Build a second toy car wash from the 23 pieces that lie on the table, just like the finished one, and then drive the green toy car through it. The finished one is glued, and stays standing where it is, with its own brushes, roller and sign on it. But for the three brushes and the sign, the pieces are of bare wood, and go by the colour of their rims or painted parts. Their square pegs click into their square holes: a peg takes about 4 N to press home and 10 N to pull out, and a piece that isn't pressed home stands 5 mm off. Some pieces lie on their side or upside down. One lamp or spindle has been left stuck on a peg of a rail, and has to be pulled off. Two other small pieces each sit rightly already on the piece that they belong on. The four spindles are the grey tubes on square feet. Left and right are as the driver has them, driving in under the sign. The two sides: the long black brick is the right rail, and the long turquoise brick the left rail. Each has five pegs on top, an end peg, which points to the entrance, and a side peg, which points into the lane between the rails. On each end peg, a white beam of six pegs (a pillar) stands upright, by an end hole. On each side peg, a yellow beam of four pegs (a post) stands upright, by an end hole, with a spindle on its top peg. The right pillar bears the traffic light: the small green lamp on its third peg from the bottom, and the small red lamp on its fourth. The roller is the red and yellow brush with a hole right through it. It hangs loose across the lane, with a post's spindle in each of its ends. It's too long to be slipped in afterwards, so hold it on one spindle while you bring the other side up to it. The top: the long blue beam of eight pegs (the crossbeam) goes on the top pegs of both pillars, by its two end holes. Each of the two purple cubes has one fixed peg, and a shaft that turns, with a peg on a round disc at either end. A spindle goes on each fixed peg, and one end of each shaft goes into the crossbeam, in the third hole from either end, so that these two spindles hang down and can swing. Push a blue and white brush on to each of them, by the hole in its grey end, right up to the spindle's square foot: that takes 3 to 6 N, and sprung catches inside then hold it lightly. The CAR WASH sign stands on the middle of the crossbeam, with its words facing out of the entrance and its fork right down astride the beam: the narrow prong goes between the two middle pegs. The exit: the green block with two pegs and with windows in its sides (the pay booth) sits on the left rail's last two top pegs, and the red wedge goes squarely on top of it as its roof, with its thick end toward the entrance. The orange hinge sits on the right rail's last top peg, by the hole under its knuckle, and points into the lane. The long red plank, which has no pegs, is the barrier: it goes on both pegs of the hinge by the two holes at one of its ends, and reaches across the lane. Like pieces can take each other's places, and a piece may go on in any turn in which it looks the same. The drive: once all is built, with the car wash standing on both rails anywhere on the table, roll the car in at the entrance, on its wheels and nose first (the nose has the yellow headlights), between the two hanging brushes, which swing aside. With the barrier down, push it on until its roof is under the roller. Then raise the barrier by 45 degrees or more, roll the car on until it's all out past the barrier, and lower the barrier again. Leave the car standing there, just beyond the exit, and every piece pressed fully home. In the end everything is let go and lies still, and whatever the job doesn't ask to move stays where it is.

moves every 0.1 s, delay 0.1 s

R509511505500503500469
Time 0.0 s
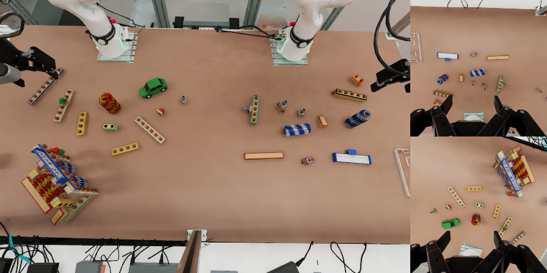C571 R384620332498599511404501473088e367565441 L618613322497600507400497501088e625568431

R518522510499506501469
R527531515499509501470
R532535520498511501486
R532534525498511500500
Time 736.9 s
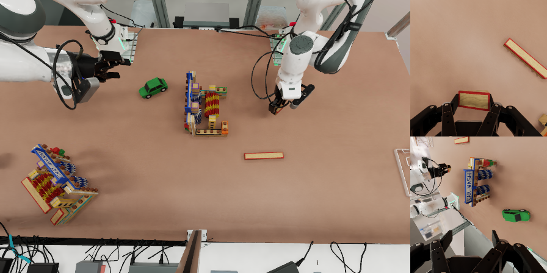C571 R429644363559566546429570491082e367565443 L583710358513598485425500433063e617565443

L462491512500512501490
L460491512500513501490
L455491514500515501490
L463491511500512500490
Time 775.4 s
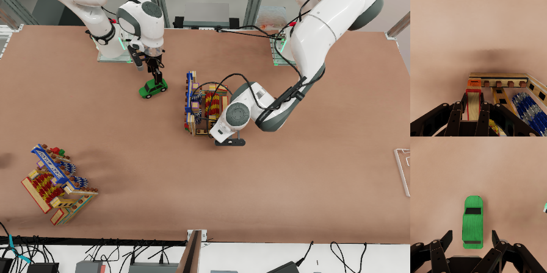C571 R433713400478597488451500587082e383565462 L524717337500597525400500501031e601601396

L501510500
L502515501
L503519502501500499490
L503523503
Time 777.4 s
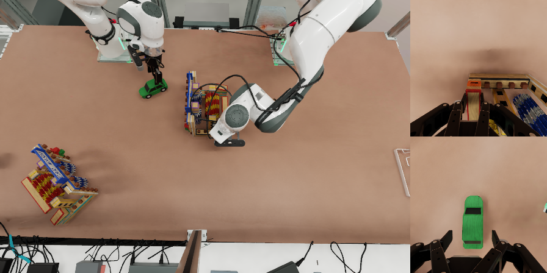C571 R433713400478597488451500587082e383565462 L524718337501597526400500501031e601602396

L500499500499500500526
L500499500499500500526
L500498500499500500519
L499498500500500501506
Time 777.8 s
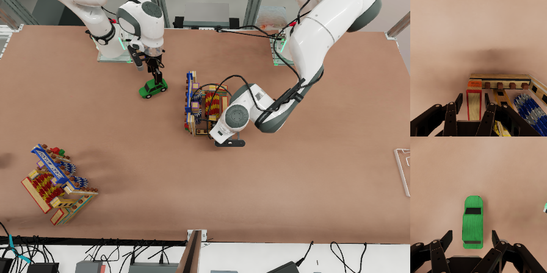C571 R433713400478597488451500587082e383565462 L524718336501597526400501501057e601602396

L499497500
L499497500
L499498501
L499498501
L500498502
L500498502
L500498502
L500498502
L500498502
L500499502
L500499502
L500499503
L500500503
L501500503
L501500502
L501500502
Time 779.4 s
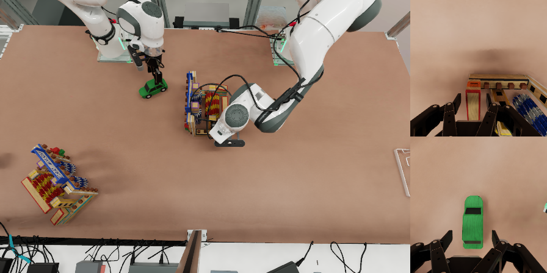C571 R433713400478597488451500587082e383565462 L523718336500597525400500501057e601602396

L501500502
L501500502
hold
hold
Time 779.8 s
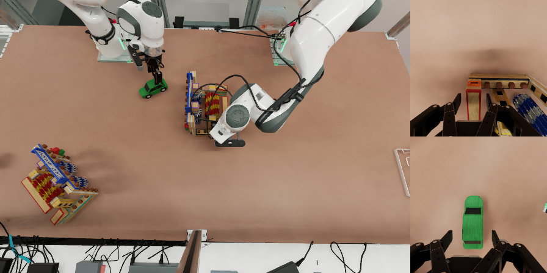C571 R433713400478597488451500587082e383565462 L524718337500597526400500501057e601602396

hold
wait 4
R498510498 L501487497
R496519495 L502473494
R496525496 L509461496
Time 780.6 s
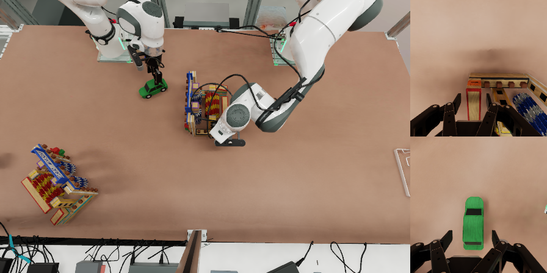C571 R431713398475595483450502587082e382565458 L524716336499597526400499501057e602600397

R500529502505502497500 L517453499
R506528506508502495500 L523453503
R508526507508502495500 L527454507
R507524505507502496500 L529457510
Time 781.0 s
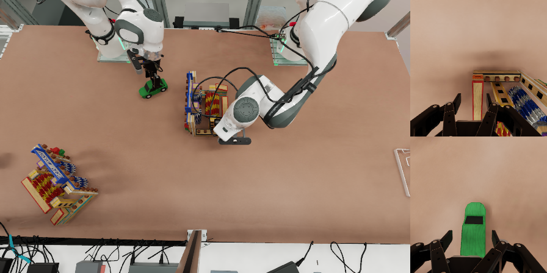C571 R428720397475595483451503587082e378566444 L528703334498597525400498501057e605594400

R506522505505501497500 L528460511
R506519506504500498500 L527460511
R506517506503500499500 L526461510
R505514505 L523464509
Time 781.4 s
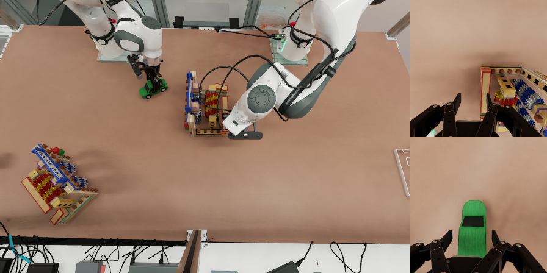C571 R428725396476596486452501587082e375569433 L535691336499597525400498501057e609587406

R506511505e505507487 L517474508
R506510504e506505490 L514479507
R506509504 L512482507
R507508505 L511483506
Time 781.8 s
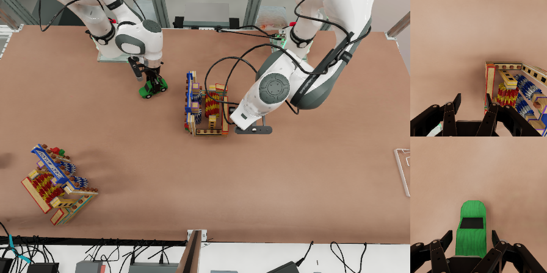C571 R427727396475596486452500588082e376570430 L539684337499597525400499501057e611582410

R507508505502500498500 L511484505
R506507505502500498500 L509486504
R507507505503500497500 L508488504
R507507506503500497500 L507488504
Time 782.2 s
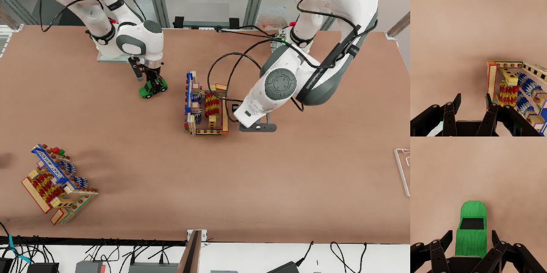C571 R427728396475596485452501588082e376570430 L541680338499597525400499501057e612580412

R508506506503500497500e505502497 L507488504
R508506506503500497500e506502498 L507487504
R506505506502499498500 L507488504
R504503505 L506490504
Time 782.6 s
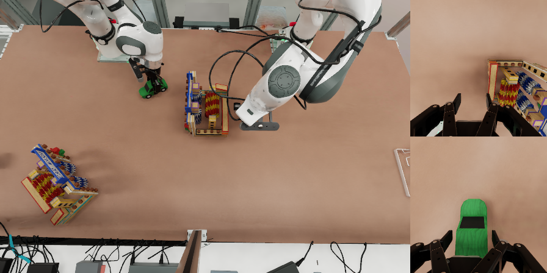C571 R428729396477596486452501588082e377571429 L542678338499597525400499501057e612579413

R502501503 L504493503
L503495503
L503496503
L503496503
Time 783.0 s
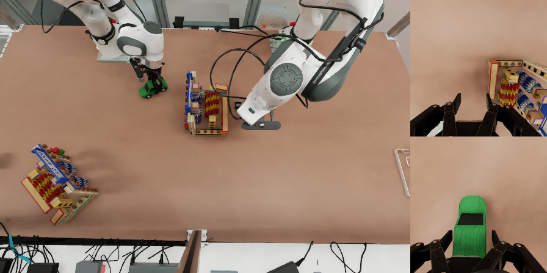C571 R429730397477597487452500588082e378571429 L543678339499597525400499501057e613579414

L502495502
L501496500
L500497499
L499498498
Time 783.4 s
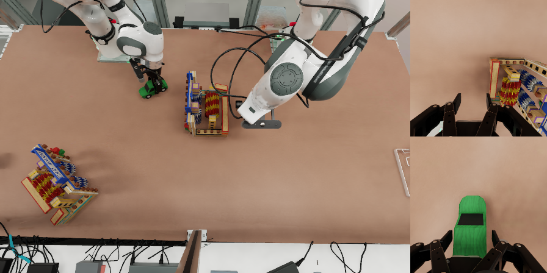C571 R429730397477597488451500587082e378571429 L544677340500597526400500501057e613579414

L498499498
L498499498
L498500498
L498500498
L498501499
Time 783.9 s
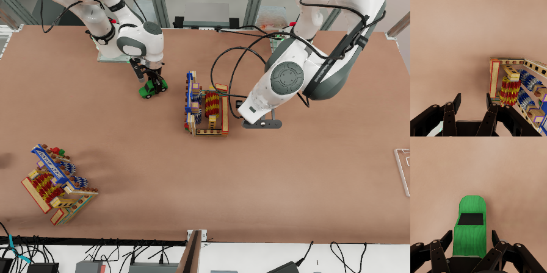C571 R429730397477597488451500587082e378571429 L544676339500597526400500501057e613579414

L498501499
L498502499
L499502499
L499502499
L499502499
L499502499
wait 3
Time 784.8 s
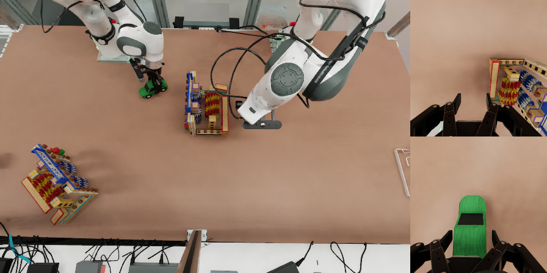C571 R429730397477597488451500587082e378571429 L544677339500597526400500501057e613579414

hold
hold
hold
R499499500500500500460
R500499500500500500460
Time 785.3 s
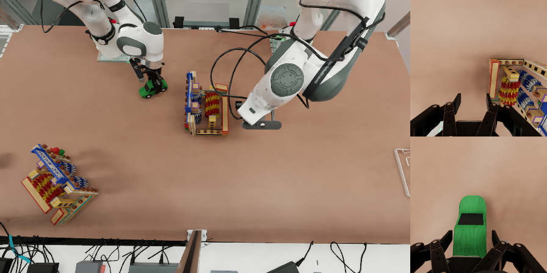C571 R429729397477597488451500587081e378571429 L543677339500597526400499501057e613579414

R500499500500500500460
R500500501500500500460
R500500501500500500460
R500500501500500500460
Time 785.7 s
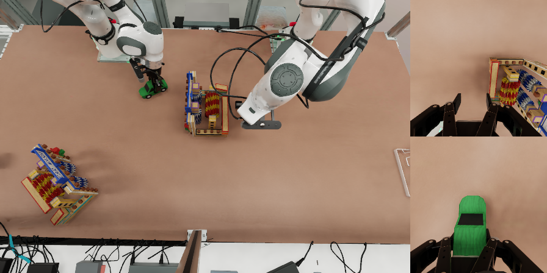C571 R429729397477597488451500587057e378571429 L543677339500597526400499501057e613579414

R500500501500500500460
hold
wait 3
R500486501501499500490 L500505504500506505460
R500472500501497500490 L500510507500512511460
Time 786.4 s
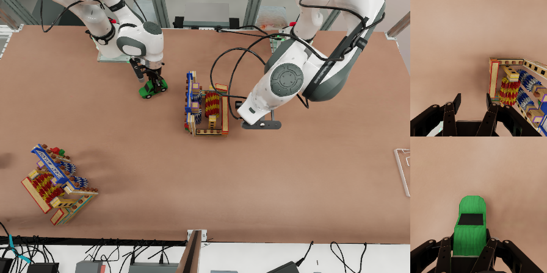C571 R429729398477597489452499588057e378570432 L543677339500597526400499503056e613579414

R500464496502489500490 L500516511500516516460
R497460490500482500490 L502521513499517518460
R495464485500477500490 L504522515498517519475
R496468483500475499490 L505520517496517519484
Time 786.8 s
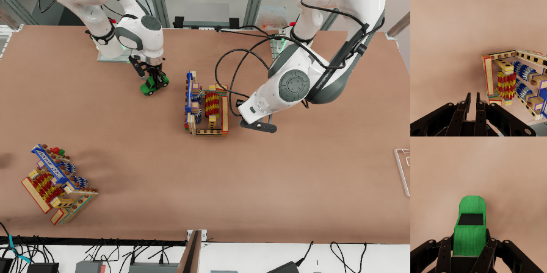C571 R432718398481598492437494578057e379566446 L542682341486594530405479523002e616578414

R499471481501475499490 L505519517495517519500
R502472481502474498490 L506518518494517518500
R507473483503474498490 L506518518493517518500
R509473484503474498490 L506519518492517518500
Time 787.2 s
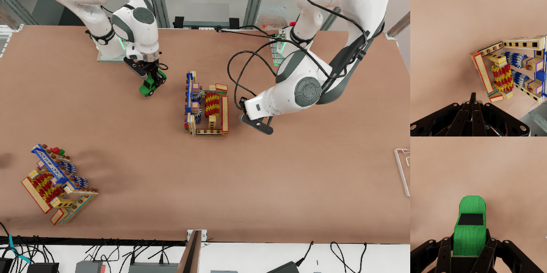C571 R433711393486599491421494560057e380564457 L541686345474591531416463539000e620577415

R510472484503474499490 L506519517491516518500
R511471485504475499490 L506519517491516518500
R511469486504475499490 L507519517490515518500
R511469486504475499490 L507520517490515518500
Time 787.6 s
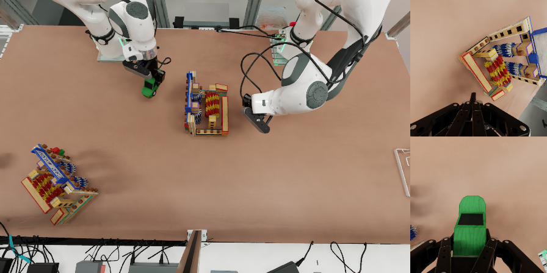C571 R436704389491599490407495537057e379564463 L541691349461586532434450556000e623576416

R511469486504474499490 L507520516489514518500
R510469487504474499490 L506521516488514517500
R511470487504474499490 L505521516488514517500
R511472486504475499490 L504522516488513518500
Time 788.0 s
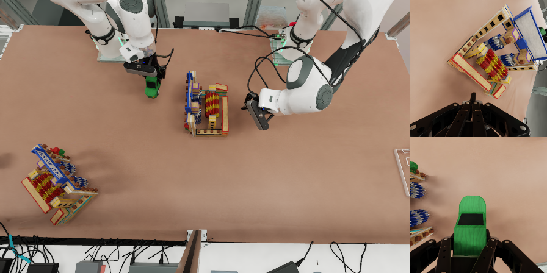C571 R439696385496599490400497509057e377563466 L541696353450581531456445571000e627576416

R513476483504475499490 L503523515487513518500
R515480480504475499490 L502524514487512519500
R517487478504475498490 L502525514486512519500
R519493476505474498490 L501524514486512519500
